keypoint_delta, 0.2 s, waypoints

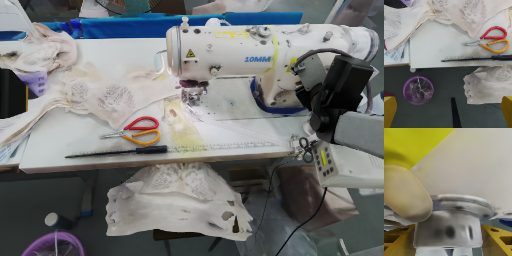R 355 401 427, 37 38 85, 66 -75 4, 52. L -285 246 200, -2 87 49, 100 -1 6, 94. Camera 554, 4 83 56, 100 -4 0

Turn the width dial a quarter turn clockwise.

R499500498484502507519495492 L500500500505499500496499500
